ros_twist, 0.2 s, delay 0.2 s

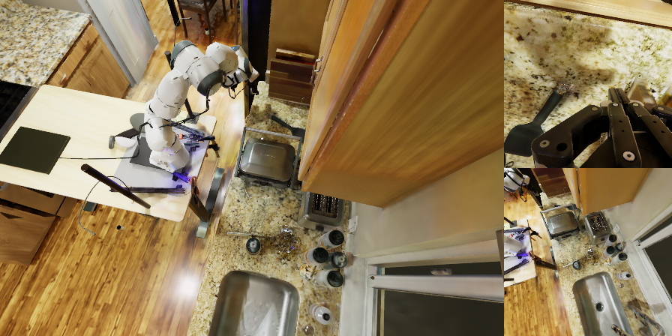R 344 517 129, 36 6 -93, -15 99 0, 0. Camera 542 -507 1355, -9 39 -92, 98 22 0

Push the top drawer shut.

twist: {linear: {x: -0.065, y: 0.027, z: -0.115}, angular: {x: 0.01, y: -0.10, z: -0.07}}
gripper: {position: 0.000}
